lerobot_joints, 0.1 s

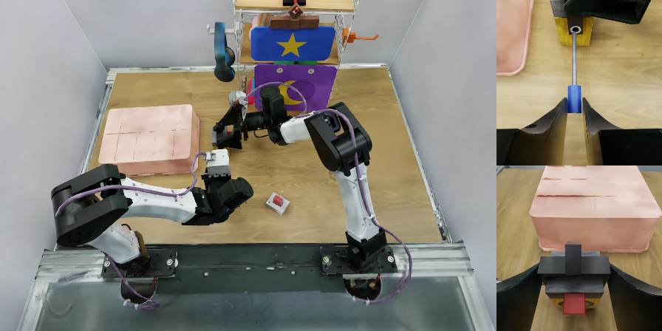R joints 30 129 75 40 -64 -12, 381 82 95, -6 99 -11, 100 6 -2, 72. L joints -68 90 34 4 -59 -49, 241 77 60, 91 5 -41, 6 -100 2, 16. Camera -167 -19 861, 49 2 -87, -1 -100 -2
{"right_j1.pos": 29.7, "right_j2.pos": 129.3, "right_j3.pos": 74.7, "right_j4.pos": 40.4, "right_j5.pos": -63.5, "right_j6.pos": -12.2, "right_grip.pos": 88, "left_j1.pos": -67.6, "left_j2.pos": 90.1, "left_j3.pos": 34.5, "left_j4.pos": 3.5, "left_j5.pos": -58.8, "left_j6.pos": -48.5, "left_grip.pos": 19}

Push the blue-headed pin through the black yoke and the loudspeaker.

{"right_j1.pos": 29.3, "right_j2.pos": 129.3, "right_j3.pos": 74.6, "right_j4.pos": 41.0, "right_j5.pos": -62.3, "right_j6.pos": -12.9, "right_grip.pos": 37, "left_j1.pos": -68.5, "left_j2.pos": 88.8, "left_j3.pos": 34.2, "left_j4.pos": 2.0, "left_j5.pos": -59.2, "left_j6.pos": -48.8, "left_grip.pos": 0}
